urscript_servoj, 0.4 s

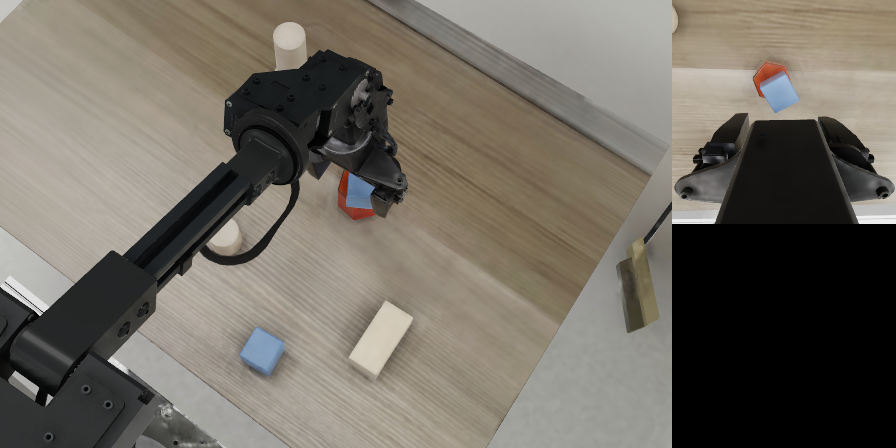R joints 1 4 18 -4 64 2, 310 -4 110, 6 -7 -100, 0 -100 7, 56. Camera 82 -142 747, 28 19 -94, 56 -83 0
servoj([0.0196, 0.0776, 0.3117, -0.0669, 1.1206, 0.0404])
rq_move(0)

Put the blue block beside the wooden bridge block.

servoj([0.0205, 0.1513, 0.2618, -0.0268, 1.1133, -0.1827])
